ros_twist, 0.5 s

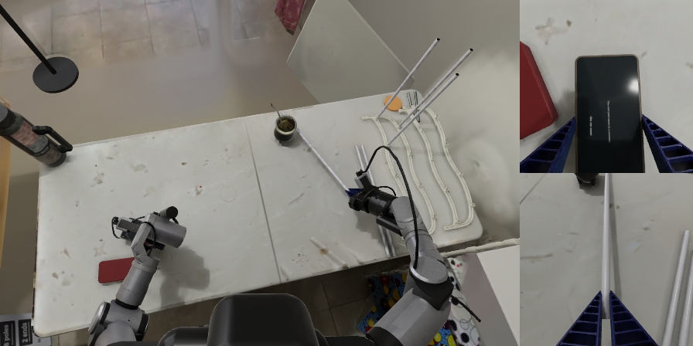R 516 -403 90, 57 37 -73, 54 -84 0, 11. L 360 357 52, 14 48 -87, 96 -28 0, 80. Camera 153 4 1216, 36 -6 -93, -1 -100 5

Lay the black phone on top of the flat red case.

right_twist: {linear: {x: 0.000, y: 0.000, z: 0.000}, angular: {x: 0.00, y: 0.00, z: 0.00}}
right_gripper: {position: 0.000}
left_twist: {linear: {x: -0.178, y: 0.121, z: -0.002}, angular: {x: 0.01, y: 0.00, z: 0.60}}
left_gripper: {position: 0.060}
